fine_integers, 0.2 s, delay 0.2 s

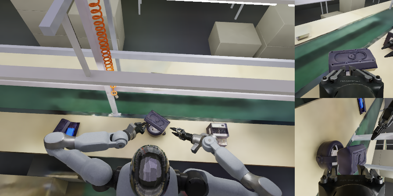R 372 -168 204, 46 73 -51, 32 40 86, 51. L 404 17 239, 62 -53 -57, -65 -76 0, 12. Camera -87 14 1412, 52 1 -86, 5 -100 2
37230,-16780,20407,7724,24112,14055,5094,40376,1678,23878,23748,-8868,12379,1162

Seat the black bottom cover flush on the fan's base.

37168,-17504,21736,7566,23879,14166,5244,38882,2006,24104,23637,-9021,12337,1186
